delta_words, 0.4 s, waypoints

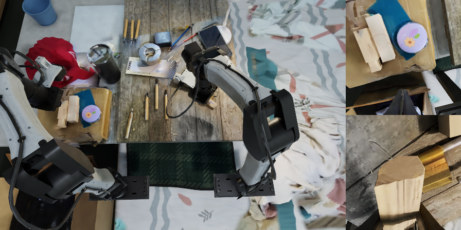R 106 746 325, 10 100 1, 57 -6 82, 26. L -359 620 254, 5 99 15, 97 -1 -24, 0. Camera 824, -1 95 33, 100 1 0

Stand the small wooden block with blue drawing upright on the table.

R left 12 up 13 near 19 tipaway 4 ccw 6 tipleft 19 close 6
